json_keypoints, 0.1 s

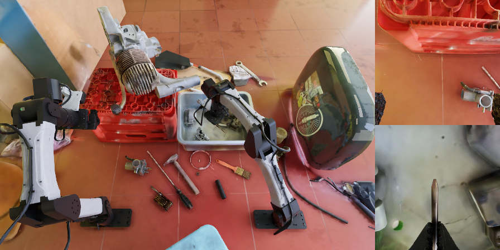R 423 -108 90, 4 0 -100, 67 -74 3, 6. L 274 390 316, 48 -3 -88, 0 -100 3, 94. Camera -142 7 937, 54 2 -84, 1 -100 -1
{"right": {"points": [417.9, -107.8, 210.1, 414.2, -97.8, 89.8, 432.0, -117.3, 90.6]}, "left": {"points": [217.0, 393.3, 421.7, 273.8, 333.2, 317.7, 274.3, 447.2, 314.7]}}

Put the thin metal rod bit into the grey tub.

{"right": {"points": [427.8, -93.0, 166.5, 430.0, -77.9, 47.1, 444.3, -91.8, 47.2]}, "left": {"points": [216.9, 393.2, 421.8, 273.6, 333.1, 317.9, 274.3, 447.1, 314.8]}}
